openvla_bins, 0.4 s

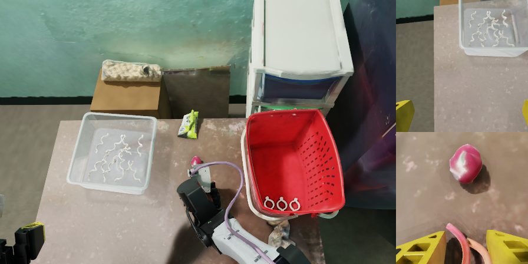R 3 164 870, -9 -28 96, 99 -13 6, 35. L -361 182 553, 4 -24 97, 100 6 -2, 94. Camera 864, 1 -46 -89

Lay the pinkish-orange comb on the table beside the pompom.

129 128 128 128 128 127 170 128 128 128 128 128 128 254
